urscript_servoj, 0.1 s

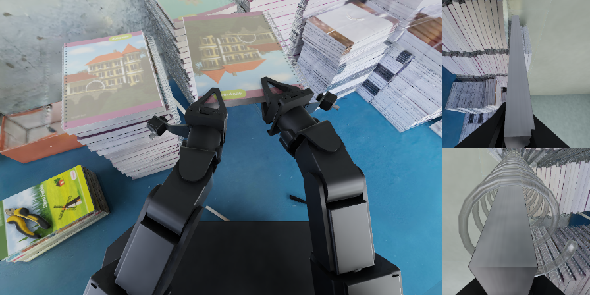R joints 1 -1 12 -123 -89 -31 14, 533 -67 491, 90 43 2, 2 1 -100, 17. L joints -4 0 -30 125 86 29 18, 502 39 492, 98 -17 4, -4 -1 100, 18. Torso joints 318. Base. Camera 218 27 784, 49 0 -87, 0 -100 0
servoj([0.0106, -0.0190, 0.2055, -2.1420, -1.5590, -0.5439, 0.2459]) # right
rq_move(211) # right
servoj([-0.0632, -0.0065, -0.5230, 2.1750, 1.5060, 0.5135, 0.3190]) # left
rq_move(210) # left
set_torso([0.318])
set_base([0.000, 0.000, 0.0000])

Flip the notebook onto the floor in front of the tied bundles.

servoj([0.0287, 0.0052, 0.1625, -2.1421, -1.5869, -0.5131, 0.2622]) # right
rq_move(255) # right
servoj([-0.0556, 0.0187, -0.5622, 2.1431, 1.4855, 0.4948, 0.3412]) # left
rq_move(140) # left
set_base([0.000, 0.000, -0.0009])
